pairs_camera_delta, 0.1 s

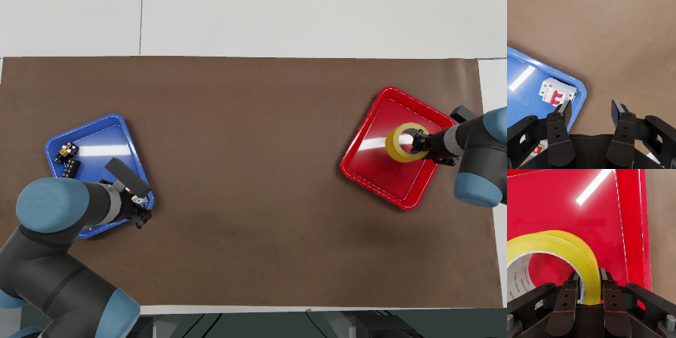R 491 -48 810, 0 13 99, 76 64 -8, 19. L -282 85 666, 0 13 99, 76 64 -8, 48. Camera 876, 0 -13 -99

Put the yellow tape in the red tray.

R: position x=+0 y=+2 z=+16 rotation rx=-0.1 ry=+0.0 rz=+0.0 grip=-19 | L: grip=+1
